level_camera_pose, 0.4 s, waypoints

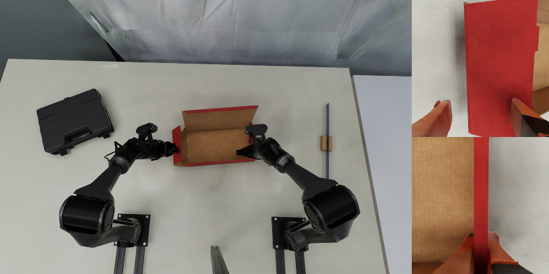R 196 927 238, -1 97 23, 100 -1 8, 8. L -139 883 224, 53 83 17, 83 -55 7, 56. Camera 971, 0 95 31, 100 0 0
R549732310499597523600499508008 L465721306553583517583445507056

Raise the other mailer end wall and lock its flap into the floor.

R551734308500598521600498507000 L468721306556581517581442509057
